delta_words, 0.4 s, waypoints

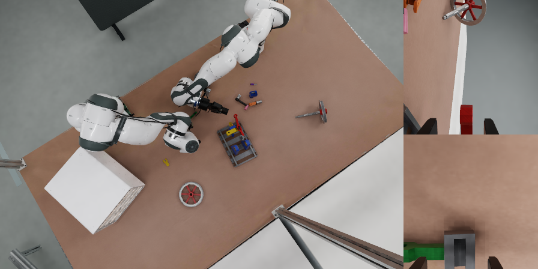R -141 1413 295, -23 87 43, -76 12 -64, 53. L 139 1359 395, 94 3 -33, 4 -100 2, 42. Camera 1466, -1 98 18, 100 1 0

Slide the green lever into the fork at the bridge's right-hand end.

R left 5 down 24 away 9 tipaway 0 close 1 L tipaway 0 open 1
